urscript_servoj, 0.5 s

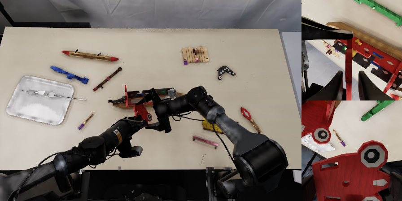R joints 28 96 -54 68 52 38, 235 10 160, -5 78 -63, -81 -40 -44, 87. L joints -62 71 -37 48 20 64, 212 36 176, 58 -49 -65, -3 79 -62, 16. Camera 7 2 933, 34 -2 -94, 0 -100 2
servoj([0.4875, 1.6768, -0.9449, 1.1858, 0.9157, 0.6586]) # right
rq_move(27) # right
servoj([-1.0784, 1.2387, -0.6409, 0.8432, 0.3465, 1.1214]) # left
rq_move(214) # left

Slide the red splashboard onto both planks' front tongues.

rq_move(134) # right
servoj([-1.0690, 1.2629, -0.6523, 0.8838, 0.3379, 1.0759]) # left
rq_move(220) # left
